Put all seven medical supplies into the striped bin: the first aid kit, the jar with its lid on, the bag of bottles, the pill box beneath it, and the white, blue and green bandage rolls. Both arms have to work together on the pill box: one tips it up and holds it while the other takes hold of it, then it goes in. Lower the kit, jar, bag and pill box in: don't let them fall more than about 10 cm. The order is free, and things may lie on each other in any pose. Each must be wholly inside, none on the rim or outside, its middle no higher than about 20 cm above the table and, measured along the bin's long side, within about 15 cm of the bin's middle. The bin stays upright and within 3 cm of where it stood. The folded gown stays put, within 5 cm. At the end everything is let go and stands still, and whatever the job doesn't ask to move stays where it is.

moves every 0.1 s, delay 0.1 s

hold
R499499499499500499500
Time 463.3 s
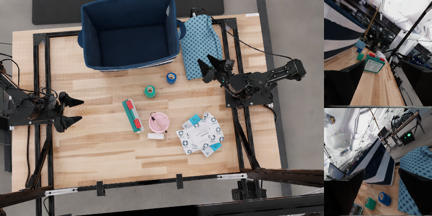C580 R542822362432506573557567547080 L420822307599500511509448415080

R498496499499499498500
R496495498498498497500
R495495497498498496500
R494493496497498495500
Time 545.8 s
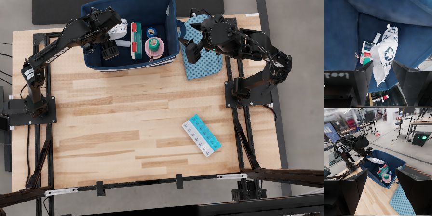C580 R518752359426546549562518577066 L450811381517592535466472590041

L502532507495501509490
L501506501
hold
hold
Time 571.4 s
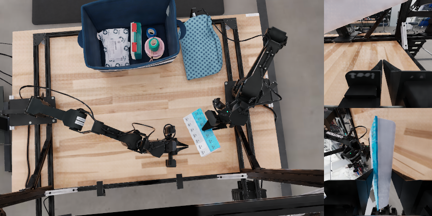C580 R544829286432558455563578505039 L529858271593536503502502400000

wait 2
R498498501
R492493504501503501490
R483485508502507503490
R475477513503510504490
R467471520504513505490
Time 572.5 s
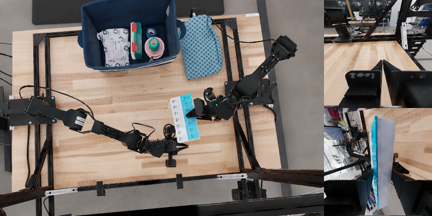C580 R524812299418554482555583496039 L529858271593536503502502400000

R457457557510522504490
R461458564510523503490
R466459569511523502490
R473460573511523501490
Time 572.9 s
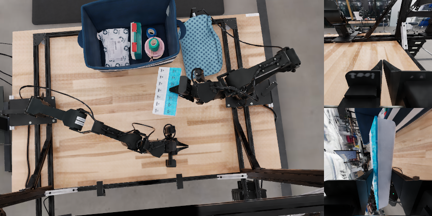C580 R507795323415550515549587491039 L529858271593536503502502400000

R480463574510523500490
R487466574510522499490
R494470570509520498490
R499474564508518497490
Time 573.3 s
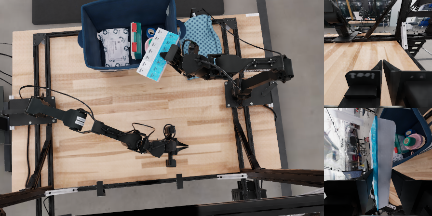C580 R500780353425546547547588489039 L529858271593536503502502400000

R504478556507515498490
R506483546505512498490
R505488534504509498490
R503493520502506499490
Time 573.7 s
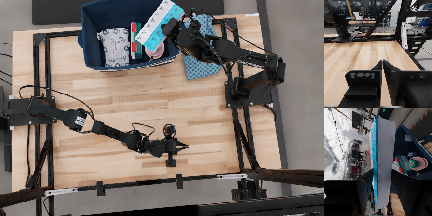C580 R501772375437543565547587487039 L529858271593536503502502400000

R501498508
hold
hold
hold
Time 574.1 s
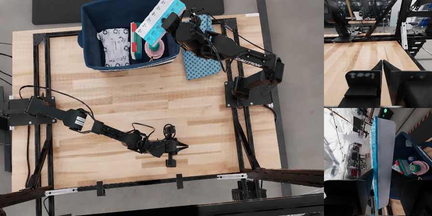C580 R502771378440543568547587487039 L529858271593536503502502400000

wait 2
R497501500500499499490
R488505501501497496490
R475510502502495492490
R463518504502492489490
R454525506502490487490
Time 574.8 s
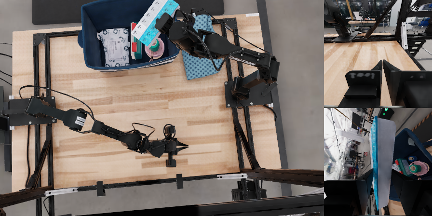C580 R495774379440546565554584490039 L529858271593536503502502400000

R447533507502488485490
R443541507502487483490
R442548507502486483490
R444555508502485483490
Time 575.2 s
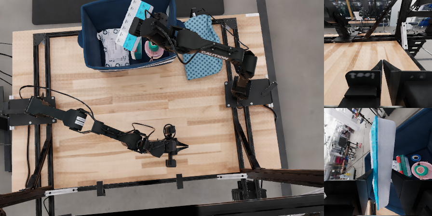C580 R473790381441558556571570502039 L529858271593536503502502400000

R447560508501484483490
R453563507501485485490
R460561505501486487490
R467556505500487489490
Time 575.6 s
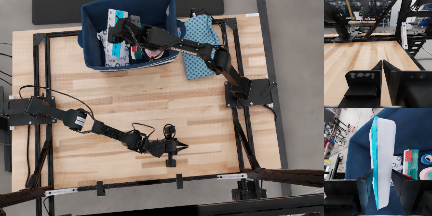C580 R454815384445570545583552519039 L529858271593536503502502400000

R475548503500489491490
R483537502500492493490
R490522501500495496490
R496507500
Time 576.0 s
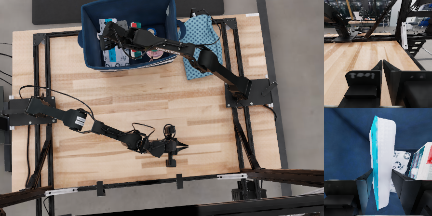C580 R445833386449577538585542530039 L529858271593536503502502400000

hold
hold
hold
hold
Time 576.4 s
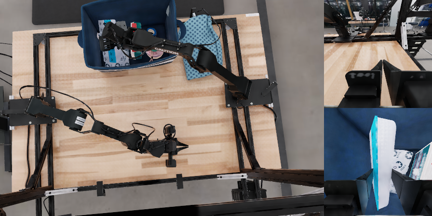C580 R445835385448577537585542531039 L529858271593536503502502400000

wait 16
R500500500500500500514
R500500501500500500514
R500500500500500500513
hold
hold
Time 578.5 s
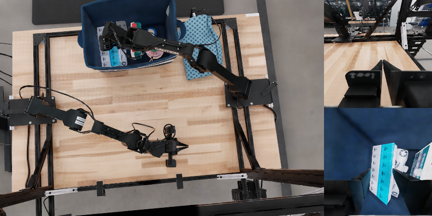C580 R445834385448577537585542532052 L529858271593536503502502400000

hold
hold
R503499500
R506497500
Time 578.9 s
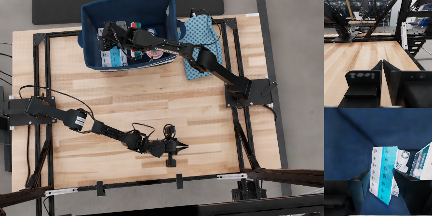C580 R445834385448577537585542532052 L529858271593536503502502400000

R506496500
R506495501
R505496501
R505497501
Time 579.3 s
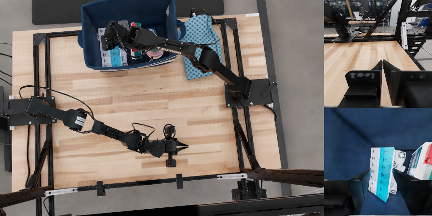C580 R447833386448577537585542531052 L529858271593536503502502400000

R504497500
R503498500
R503497501
R503498500
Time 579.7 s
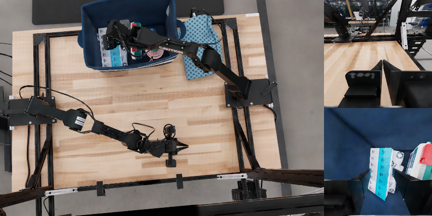C580 R449832386448577537585542531052 L529858271593536503502502400000

R503498500
R503498500
R502497500
R502499500
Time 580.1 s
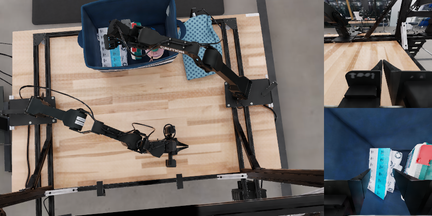C580 R450831386448577537585542531052 L529858271593536503502502400000

R502499500
R502498500
R502497501
R502498501
